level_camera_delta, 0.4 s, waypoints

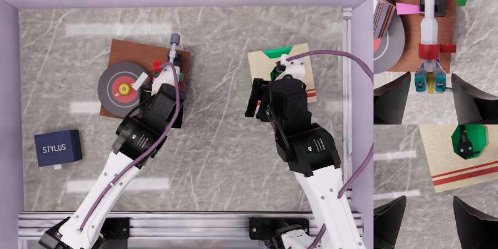R 206 666 62, 4 83 56, 100 1 -9, 69. L -70 705 40, 6 89 45, 99 1 -14, 60. Camera 856, -1 100 0, 100 1 0

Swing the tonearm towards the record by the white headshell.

R500499501500500500501 L485499507501513499487
